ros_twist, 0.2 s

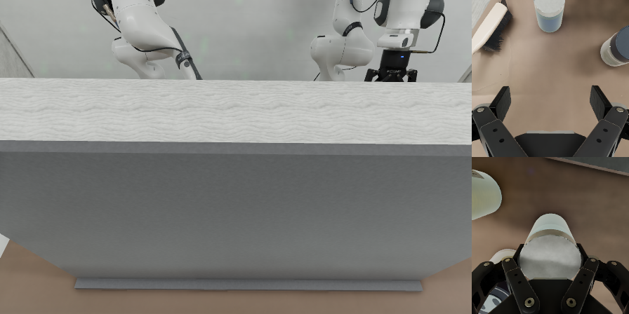R 573 -183 87, 0 0 -100, 18 -98 0, 77. L 372 448 273, 47 0 -88, 0 -100 0, 88. Camera 1055 -30 879, -60 0 -80, -1 100 1

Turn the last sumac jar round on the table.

right_twist: {linear: {x: 0.007, y: -0.004, z: 0.001}, angular: {x: 0.00, y: 0.00, z: 0.00}}
right_gripper: {position: 0.088}
left_twist: {linear: {x: 0.000, y: 0.000, z: 0.000}, angular: {x: 0.00, y: 0.00, z: 0.00}}
left_gripper: {position: 0.088}
